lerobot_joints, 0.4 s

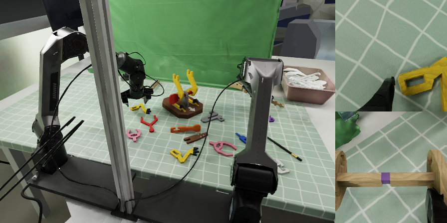R joints 2 130 -94 -58 31 83, 569 -365 51, 58 -41 -70, -59 -80 -2, 8. L joints -31 109 -66 41 45 -96, 388 183 41, 43 28 -86, 56 -83 1, 74. Camera -390 -207 531, 81 25 -54, 29 -96 0
{"right_j1.pos": 2.5, "right_j2.pos": 130.2, "right_j3.pos": -94.2, "right_j4.pos": -57.7, "right_j5.pos": 31.5, "right_j6.pos": 83.2, "right_grip.pos": 8, "left_j1.pos": -31.0, "left_j2.pos": 108.9, "left_j3.pos": -66.0, "left_j4.pos": 40.6, "left_j5.pos": 44.7, "left_j6.pos": -96.0, "left_grip.pos": 74}

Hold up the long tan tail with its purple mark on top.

{"right_j1.pos": 5.0, "right_j2.pos": 121.5, "right_j3.pos": -90.6, "right_j4.pos": -61.0, "right_j5.pos": 23.7, "right_j6.pos": 77.1, "right_grip.pos": 0, "left_j1.pos": -31.1, "left_j2.pos": 102.5, "left_j3.pos": -62.8, "left_j4.pos": 43.2, "left_j5.pos": 39.5, "left_j6.pos": -86.6, "left_grip.pos": 76}
